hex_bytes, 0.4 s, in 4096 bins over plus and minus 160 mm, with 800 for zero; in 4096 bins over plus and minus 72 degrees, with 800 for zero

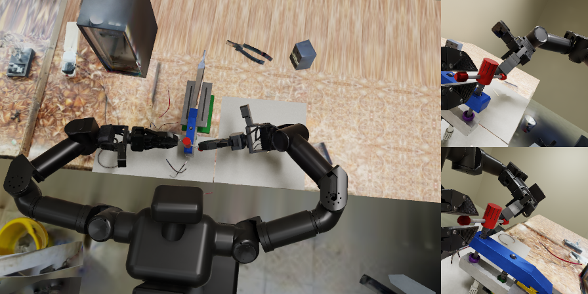R -64 1240 363, -96 26 -7, 20 87 45, 15. L -172 1242 383, 98 19 1, -17 87 -47, 16. Camera 1445, 0 96 28, 100 0 0

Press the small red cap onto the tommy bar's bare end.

80883081E8BA801939FFF80F7FF8118027FE7FDFFF
